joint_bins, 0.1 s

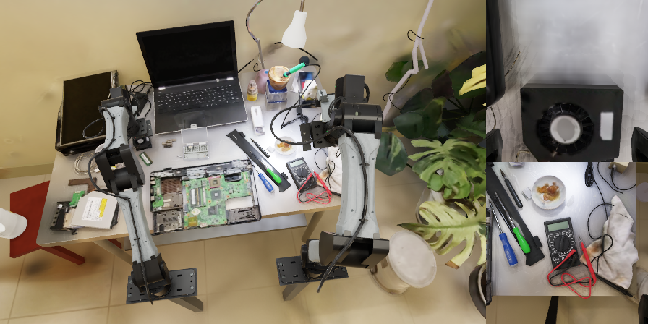R joints -12 77 99 -85 -6 -12, 273 -269 318, 46 0 -89, 3 -100 1, 98. L joints 11 152 143 -68 0 2, 549 333 36, 22 4 -98, 16 -99 0, 84. Camera -165 -22 972, 51 -3 -86, -11 -99 -2

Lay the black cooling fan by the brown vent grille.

128 128 128 128 128 128 255 128 127 125 130 128 128 222
